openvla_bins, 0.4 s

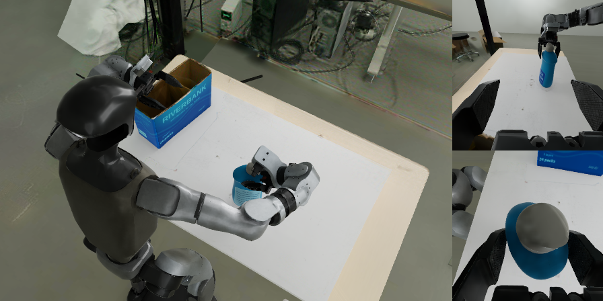R 63 65 1092, -70 1 71, 49 -72 49, 59. L -150 -148 1107, 89 45 -10, -43 74 -52, 82. Camera 1083, 0 -57 -82

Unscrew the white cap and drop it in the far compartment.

104 100 124 125 119 102 59 148 138 122 133 156 154 217
